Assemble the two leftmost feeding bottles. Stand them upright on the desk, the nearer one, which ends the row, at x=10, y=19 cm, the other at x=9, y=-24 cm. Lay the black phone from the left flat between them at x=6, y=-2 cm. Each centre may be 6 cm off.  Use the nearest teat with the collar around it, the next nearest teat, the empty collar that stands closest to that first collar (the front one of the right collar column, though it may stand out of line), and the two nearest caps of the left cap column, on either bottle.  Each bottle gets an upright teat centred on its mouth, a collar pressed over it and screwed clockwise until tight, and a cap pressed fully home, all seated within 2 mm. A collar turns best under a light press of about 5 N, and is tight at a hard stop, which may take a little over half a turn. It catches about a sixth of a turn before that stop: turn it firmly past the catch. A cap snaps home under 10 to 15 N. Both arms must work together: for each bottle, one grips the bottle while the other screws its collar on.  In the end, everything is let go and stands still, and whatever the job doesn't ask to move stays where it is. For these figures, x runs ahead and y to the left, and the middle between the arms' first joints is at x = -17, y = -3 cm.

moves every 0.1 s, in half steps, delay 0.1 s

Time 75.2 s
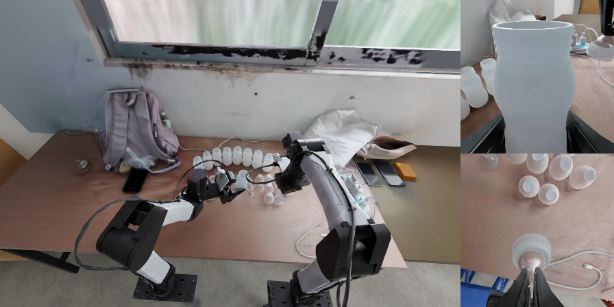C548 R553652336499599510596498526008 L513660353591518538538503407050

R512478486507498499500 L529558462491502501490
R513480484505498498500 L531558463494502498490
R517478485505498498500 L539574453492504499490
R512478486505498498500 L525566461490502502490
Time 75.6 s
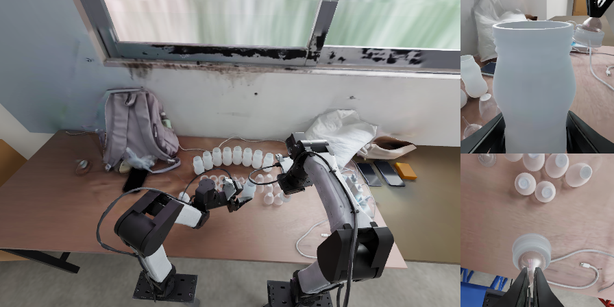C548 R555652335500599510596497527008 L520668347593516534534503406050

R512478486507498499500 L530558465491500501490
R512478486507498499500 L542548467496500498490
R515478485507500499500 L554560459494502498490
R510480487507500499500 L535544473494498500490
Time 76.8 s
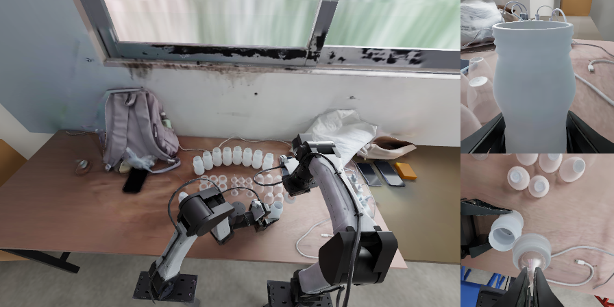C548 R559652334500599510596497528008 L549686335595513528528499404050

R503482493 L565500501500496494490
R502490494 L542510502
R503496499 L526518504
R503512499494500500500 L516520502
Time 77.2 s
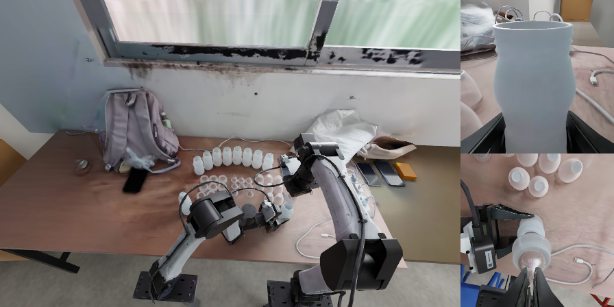C548 R559650333500599513596496528008 L558687335595509529529500404050

R503522499489500500500 L511516500
R503530499487500501500 L507512499
R502530501487500499500 L504504500
R501534503487500499500 L505502498
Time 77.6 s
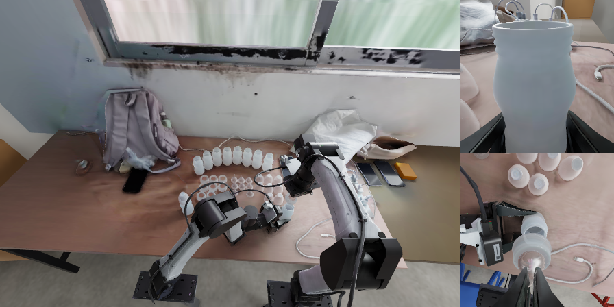C548 R559651332500599511596497528008 L560690335595510529530499404050

R501534503487500499500 L503502497
R501534503489500500500 L503502497
R502534505489500500500
R503534508491500501500
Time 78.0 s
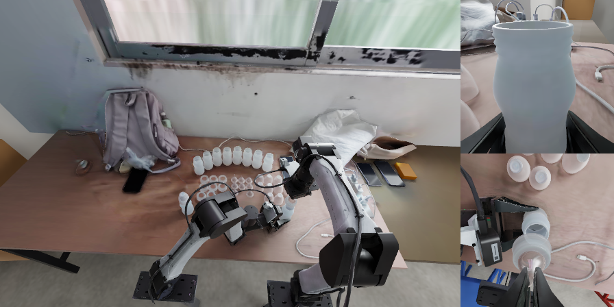C548 R559654331500600507596498528008 L560690335595510530530499405050

R502532510491500501500
R501526507494500500500
R499520508
R499518508
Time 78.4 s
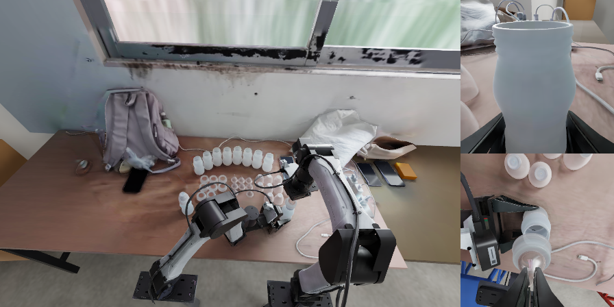C548 R560656331500600505596498528008 L560690335595509530530499405050

R499516508
R499516508
R500514506
R499510502
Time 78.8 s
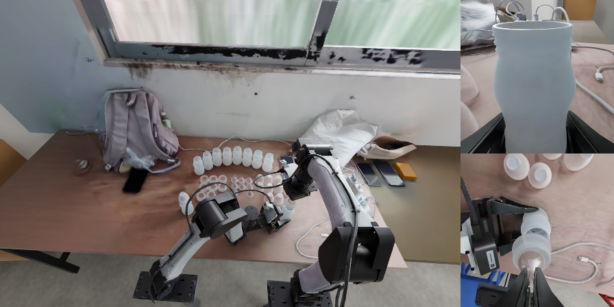C548 R560657332500600504596499528008 L560690335595509530530499405050

R499504502
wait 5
R503506503498500499500
R507510505
R507514505496500500500
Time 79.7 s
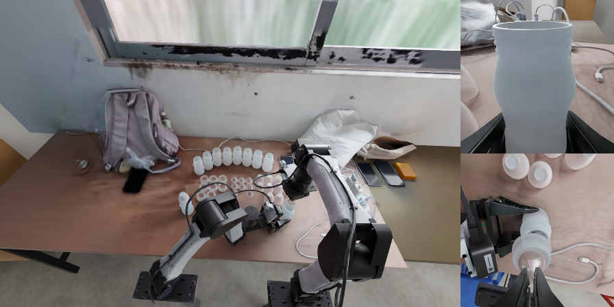C548 R560658332500600503596499528008 L560690335595509530530499405050

R506512500
R505514498
R503516497496500500500
R502518496
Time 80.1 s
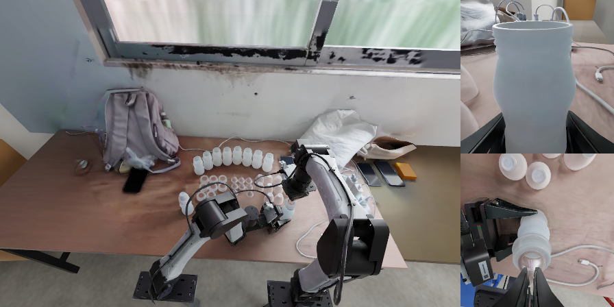C548 R560660333501600501596499527008 L560690335595509530530499405050

R502514496
R502508496
R502504496
R503504497
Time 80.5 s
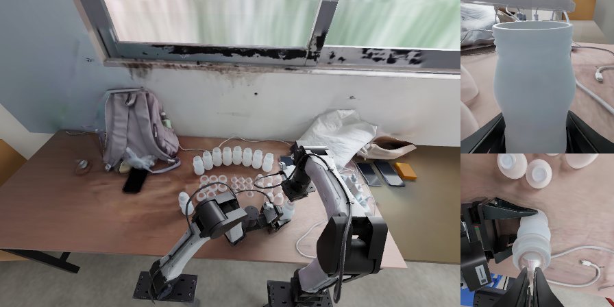C548 R561662333501600500596499527007 L560690335595509530530499405050

R503504497
R502504496
hold
hold
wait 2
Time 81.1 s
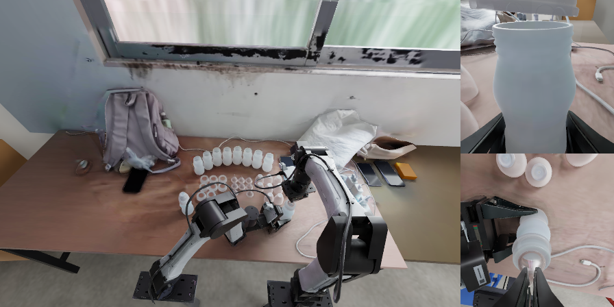C548 R561662333501600499596500527007 L560690335595509530530499405050

R503500499
R503502499
R503508499
R501510498497498501500
R501512498
R500514500
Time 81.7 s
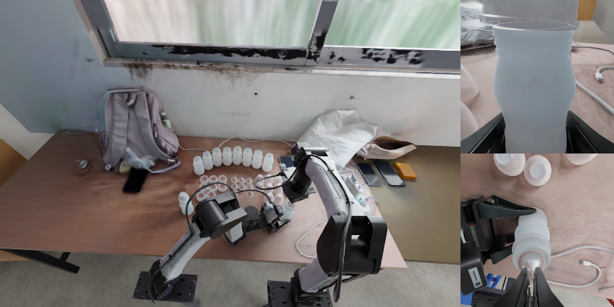C548 R561664333500600499596500528007 L560690335595509530530499405050

R498516499
R499516502
R499510502
R498506499
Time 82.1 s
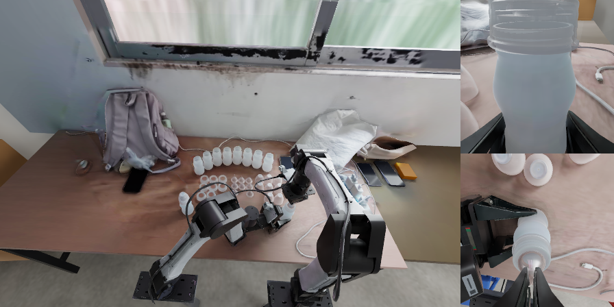C548 R561666333500600499596500528007 L560690335595509530531499405050

hold
hold
hold
hold
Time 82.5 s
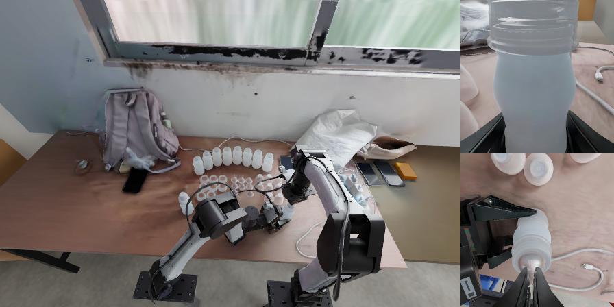C548 R561667332500600498596500528007 L560690335595509530531499405050

R500500500500500500516
R499500502500500500516
R500500500500500500510
hold
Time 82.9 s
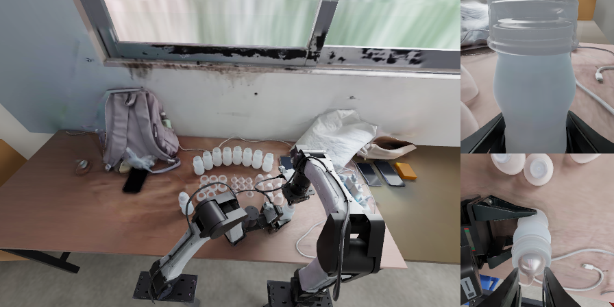C548 R561667332500600498596500528022 L560690335595509530531499405050

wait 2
R500500500500462500500
R500500500500424500500
R500500500500392500500
R500500500500378500500
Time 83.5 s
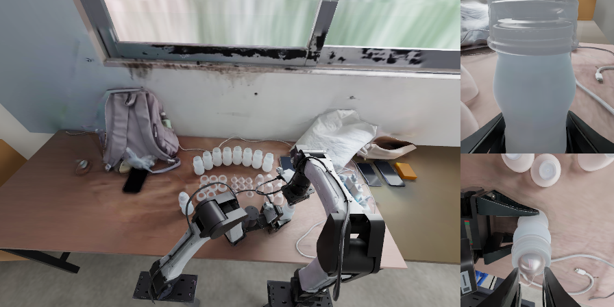C548 R562667333500600498589501546022 L560690335595509530531499405050

R500500500500370500500
R500500500500366500500
R500500500500362500500
R500500500500362500500
